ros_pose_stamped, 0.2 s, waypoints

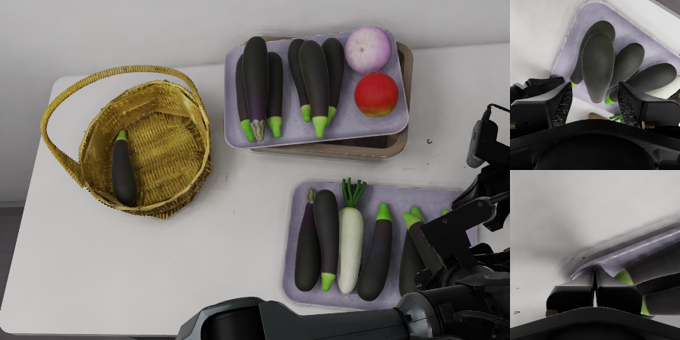R 321 -186 18, -5 61 -79, -90 31 30, 0. L 191 -137 113, 41 2 -91, -39 91 -16, 51. Camera 0 3 863, 42 16 -89, 3 -99 -17
right_pose: {position: {x: 0.3215, y: -0.1855, z: 0.0181}, orientation: {x: -0.514, y: 0.794, z: 0.286, w: 0.154}}
right_gripper: {position: 0.0000}
left_pose: {position: {x: 0.1915, y: -0.1366, z: 0.1134}, orientation: {x: -0.212, y: 0.955, z: -0.036, w: 0.206}}
left_gripper: {position: 0.0511}

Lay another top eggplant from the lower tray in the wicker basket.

right_pose: {position: {x: 0.3214, y: -0.1855, z: 0.0182}, orientation: {x: -0.513, y: 0.795, z: 0.282, w: 0.157}}
left_pose: {position: {x: 0.2066, y: -0.1376, z: 0.0746}, orientation: {x: -0.210, y: 0.955, z: -0.036, w: 0.205}}
left_gripper: {position: 0.0563}
